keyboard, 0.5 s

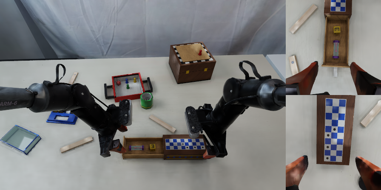R 172 528 293, -18 98 0, -1 0 100, 89. L -77 525 300, 43 90 1, 0 1 -100, 63. Camera 592, -2 73 68, 100 3 0

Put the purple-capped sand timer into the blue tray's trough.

R> d1 r2 L> d22 r13 w1 z12
